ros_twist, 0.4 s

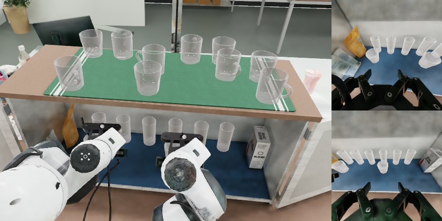R 441 -26 214, 73 -2 -68, -2 -100 1, 88. L 499 237 180, 71 7 -70, 7 -100 -2, 87. Camera -177 1 903, 79 3 -61, 6 -100 2

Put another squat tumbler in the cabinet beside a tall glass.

right_twist: {linear: {x: -0.071, y: -0.036, z: 0.091}, angular: {x: 0.00, y: 0.00, z: 0.00}}
right_gripper: {position: 0.088}
left_twist: {linear: {x: -0.079, y: -0.071, z: 0.035}, angular: {x: 0.01, y: 0.00, z: -0.11}}
left_gripper: {position: 0.088}
